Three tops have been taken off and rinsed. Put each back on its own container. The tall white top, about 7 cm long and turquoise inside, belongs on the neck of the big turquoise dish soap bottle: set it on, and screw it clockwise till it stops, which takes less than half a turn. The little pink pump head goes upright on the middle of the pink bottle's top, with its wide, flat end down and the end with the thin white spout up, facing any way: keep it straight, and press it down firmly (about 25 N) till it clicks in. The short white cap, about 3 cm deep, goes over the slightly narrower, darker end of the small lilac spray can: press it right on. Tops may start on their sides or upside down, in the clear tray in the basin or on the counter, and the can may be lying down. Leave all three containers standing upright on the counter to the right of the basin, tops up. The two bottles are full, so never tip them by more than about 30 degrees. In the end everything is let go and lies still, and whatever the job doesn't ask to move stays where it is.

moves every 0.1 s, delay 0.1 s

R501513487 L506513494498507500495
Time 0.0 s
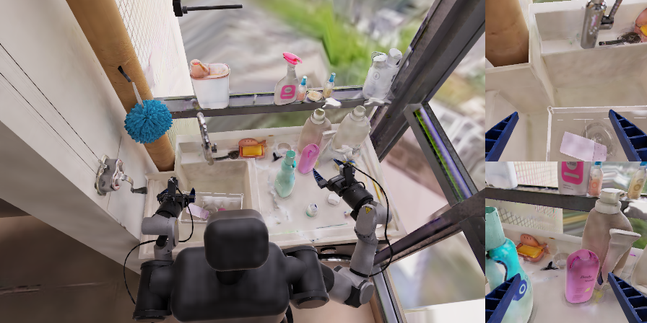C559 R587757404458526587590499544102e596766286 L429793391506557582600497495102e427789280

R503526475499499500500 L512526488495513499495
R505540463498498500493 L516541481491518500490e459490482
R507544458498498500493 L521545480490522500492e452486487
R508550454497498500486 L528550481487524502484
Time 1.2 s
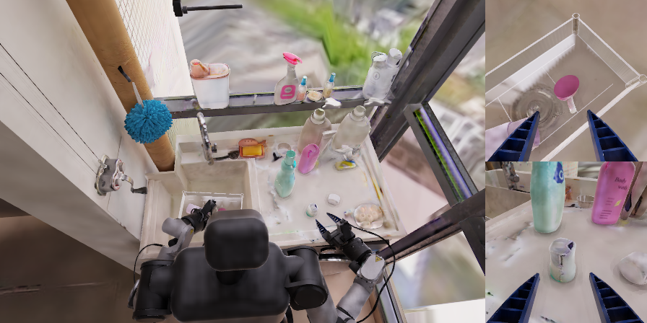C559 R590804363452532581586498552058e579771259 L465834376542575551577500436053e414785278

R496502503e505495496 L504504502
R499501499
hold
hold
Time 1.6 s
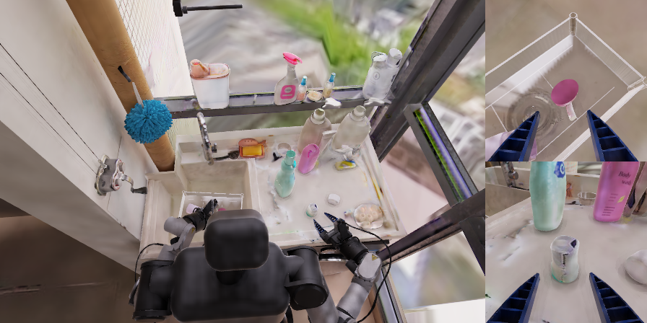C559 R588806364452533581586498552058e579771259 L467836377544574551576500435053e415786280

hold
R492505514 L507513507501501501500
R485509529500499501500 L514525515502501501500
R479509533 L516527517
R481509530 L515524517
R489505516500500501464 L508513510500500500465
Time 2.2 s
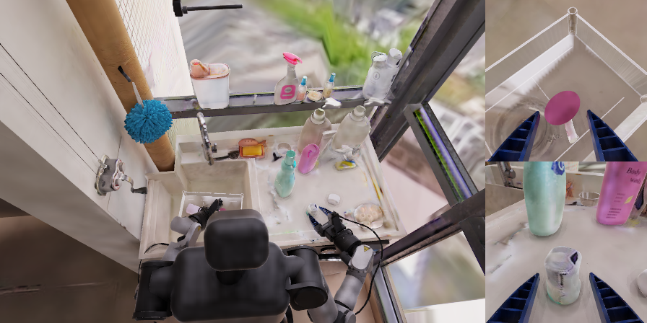C559 R583809374451533581585499552058e579773264 L472845383543574551575501434053e419787284

R495501505500500501464 L503503503500500500465e497498505
R500501501500500500478 L499499501501500500478e494498502
R500501500500500500478 L499500501501501501482
R500501500500500500478 L500500500500500500482
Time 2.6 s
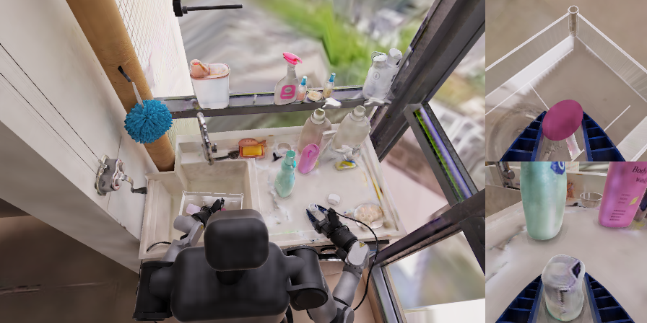C559 R581810376451532581585499552046e579774266 L473847384543574552575501434037e420786287

L500500500500500500482
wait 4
R500486500 L496487496
R500472500 L493473492
R500460501501496499490 L493465491504504502490
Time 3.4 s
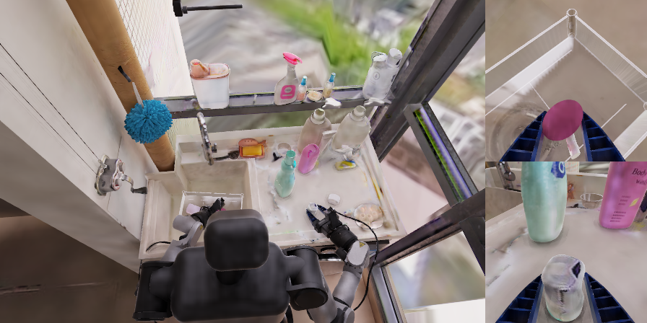C559 R580807376450532581585500552046e580773266 L472843383544574551575501434036e419786286

R499457501502493499490 L495464491507508504490
R494447499502486495490 L507462491511514507490
R490440497502480491490 L518458493516519510490
R490434495501481486490 L531461495517522511490
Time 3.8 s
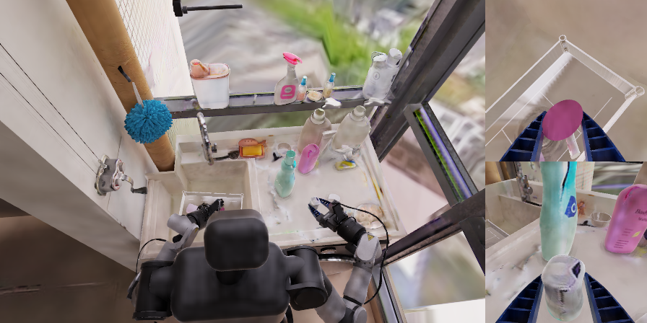C559 R578788376440533573577497564046e590766267 L473828380546570554564516425036e412784284

R491433493500483484490e548448510 L538464497518522511490
R488434499500486485490e545441515 L544469499518522511490
R487438506498489487490 L546473499518522511490
R481439517498490493490 L547476500518522512490
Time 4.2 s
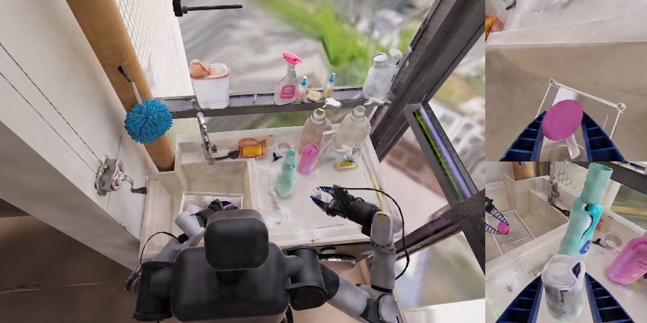C559 R574761375433546558559486579046e607747274 L489814379552564556533545417036e411783290

R478440527499491497490 L547479500518522512490
R475447535498492501490e515444548 L544484499517522512490
R473451539498492504490e508440549 L541489499517522513490
R473460544497492507490 L537492499518522513490
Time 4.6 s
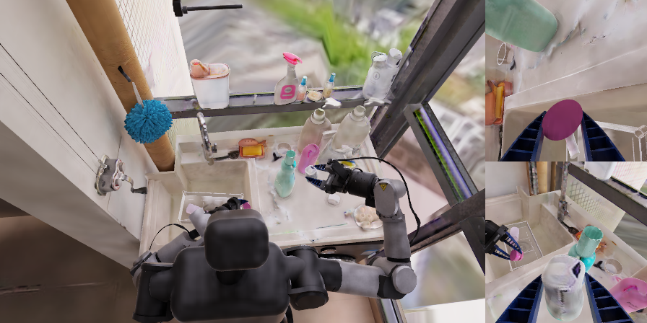C559 R564738387426548548548487587046e616728292 L507807378559560554497568427036e414781302

R471463548497492510490 L535493499518522513490
R473475548497492513490 L531497498518521513490
R471480550497491517490e467516575 L528497498518521513490
R473495537498491516490e470525561 L525500497518521513490
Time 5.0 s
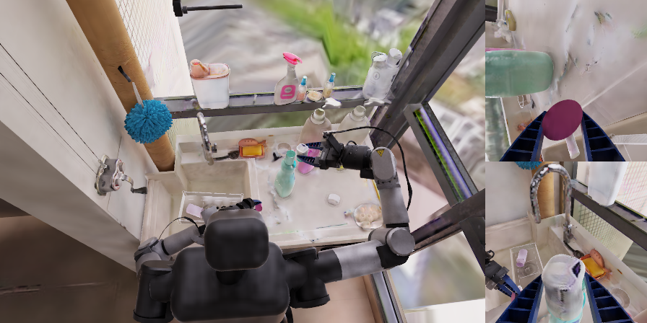C559 R555727403416538538540497592046e613715312 L521805377565558550464581454036e417776313

R477509523499492513490e476522541 L522501497518521513490
R489510508499496506490 L518504496517521513490
R498503501 L515503497517521513490
R499498500 L512503497518520513490
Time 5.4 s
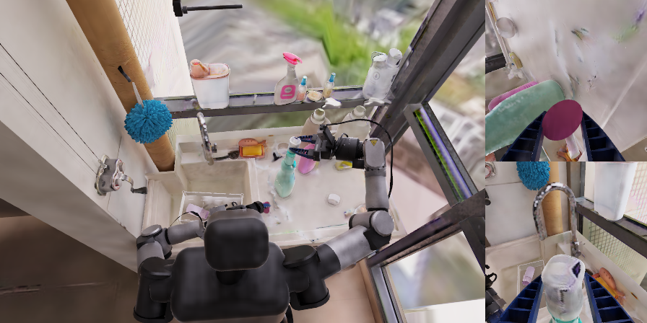C559 R549729411409527530533504594046e606722327 L530805375569558544440579490036e418769323

L511503497518520513490
L509504496518521513490
Re502493498 L507504498518521513490
Re502492498 L506504498518521513490
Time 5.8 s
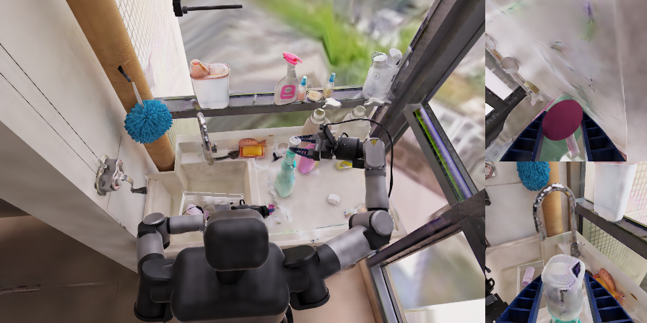C559 R549729411408526530532504595046e605722327 L534806373571559539430567526036e419762331

R502501500 L505502498518521513490
L504502499518521513490
L504502500518521512490
L504502500518522512490
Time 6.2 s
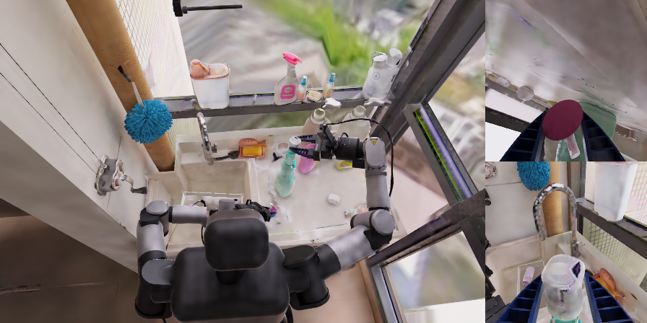C559 R549728411408527530532504595046e606720326 L536808371571563532436539566036e423748340

L503502501518522513490
L503502502517520512490
L503503501516519511490
Re501492499 L501510500510513507490
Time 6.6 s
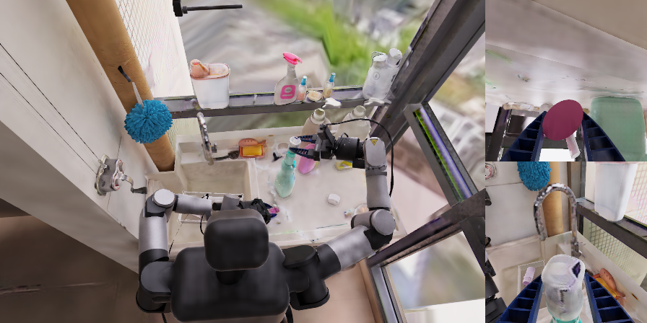C559 R549729411408526530532504595046e606720326 L538809371569567527456510589036e428736345

Re501492499 L501516501506508504490
R501503500 L500512500503503502490
L500504500
hold
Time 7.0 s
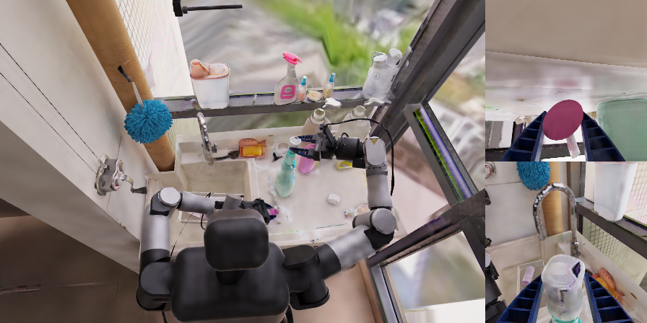C559 R549729411409527530532504595046e606718326 L538813371568568526465500594036e432734346

hold
hold
hold
hold
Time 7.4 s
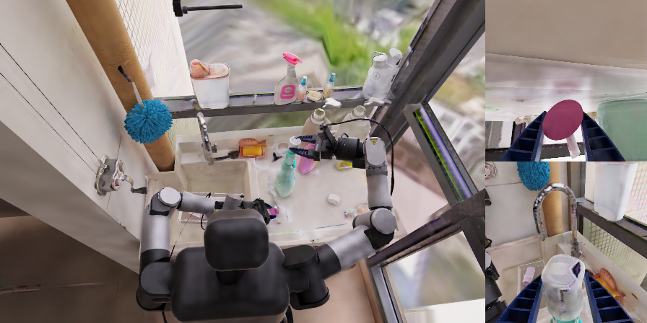C559 R549729411408526530532504595046e606718326 L538813371568568526465500594036e432734346

hold
hold
R499502500
R499505501500502500490 L500501500499500501490
R500506500
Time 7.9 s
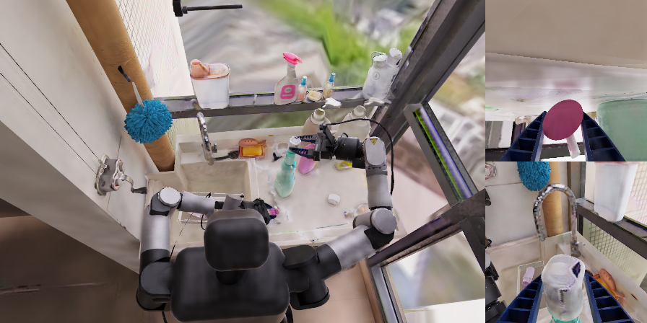C559 R549729411409526531533504594046e606718325 L538814371568568526465500594036e432734346

R501507499500502499490
R500506500 L500501500500500501490
R500506499500501500490
R500505500500502500490 L500501500
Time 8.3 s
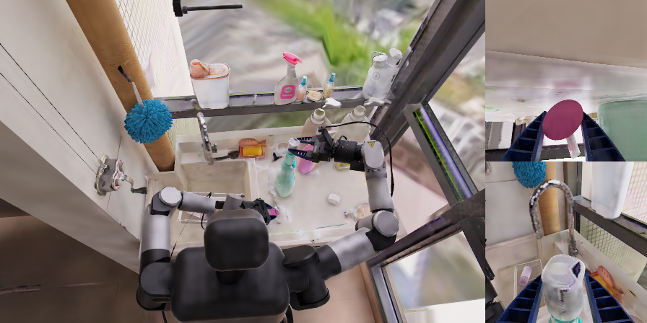C559 R548731411410527533535503594046e608718323 L538814371568569525465500594036e433733346

R500506500500503499490 L499502501500500502490
R500505499
R500506499
R501507500
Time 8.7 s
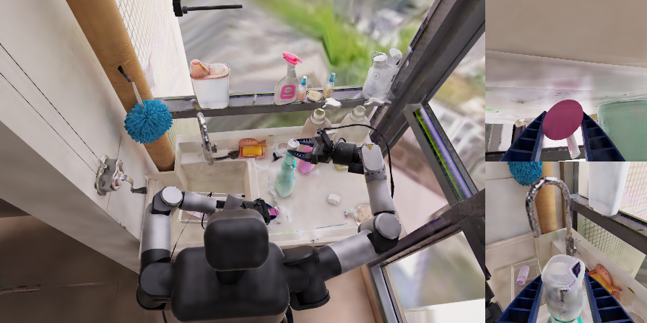C559 R548733411411528536538503593046e609718321 L538814371567570525465500594036e433732347

R500506500 L500501500499500501490
R500506500 L500502499
R500507500 Le500503499
R500507499
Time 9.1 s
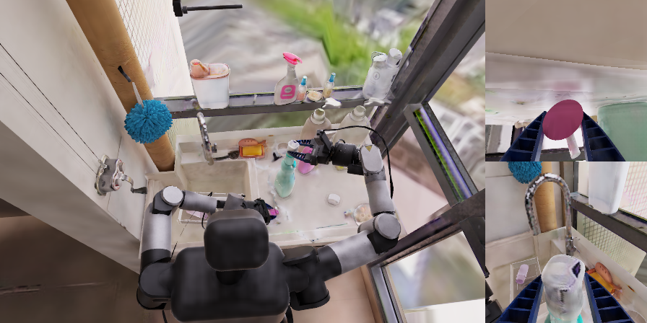C559 R548736411411528536538502593046e609719321 L538814371566571525465500594036e434732347

R500507499 L500501500499499501490
R500507500
R499506500
R500506500 L499502500499500501490
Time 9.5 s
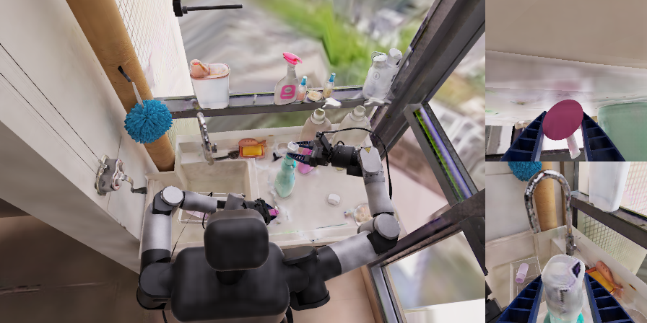C559 R548738411411528536538503593046e609720320 L538814371566571525465500594036e434732347

R500508499 L499502500
R500507499
R500507500 L501501499500500501490
R500507500
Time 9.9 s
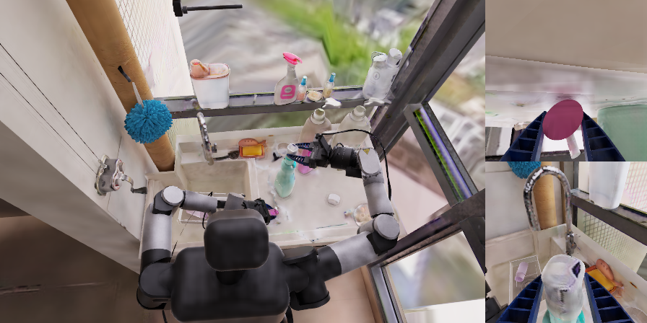C559 R548741411411528536538503593046e609721320 L538815371565572525465500593036e435731347

R500507500 L500501500499500501490
R500508500
R500508500 L500501500500500502490e499504499
R500508499 Le499506499
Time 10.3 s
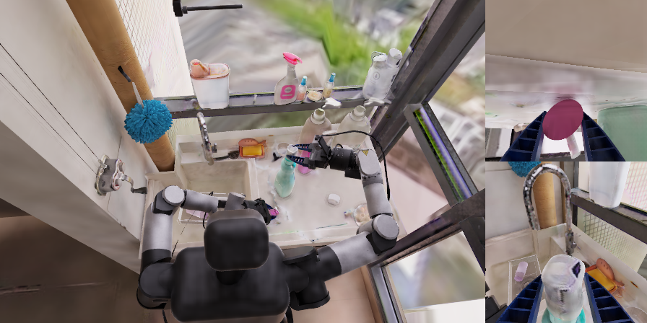C559 R548743411411527536538502593046e609722320 L538815371564573524465500594036e435731347

R500508499 L501502499
R500508499 L500504500
R500507500 L499504500
R500505500 L499506500
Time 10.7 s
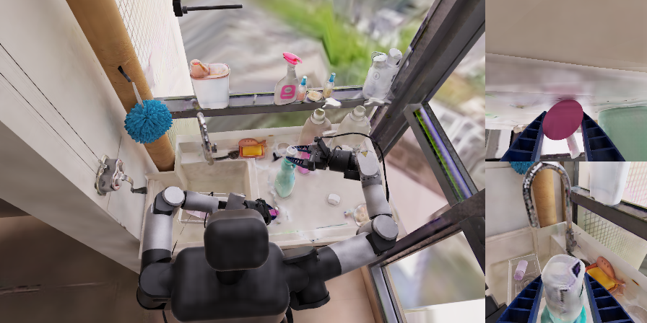C559 R548745411411527536538502593046e609723320 L538815371564573524464500593036e435732347

R500500500 L500500500500500500490
R500500500 L500500500
hold
hold
